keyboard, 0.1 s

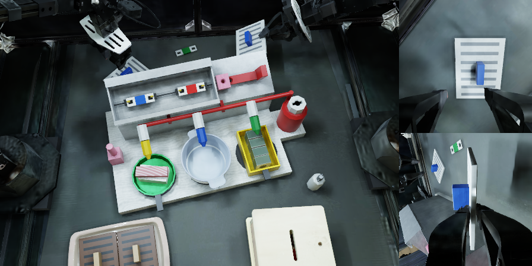R 156 700 609, -85 53 2, 53 85 -4, 6. L -252 738 564, 2 100 1, 74 -1 -67, 48. Camera 805, -2 91 42, 100 2 0

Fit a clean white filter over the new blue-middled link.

R> f2 x6
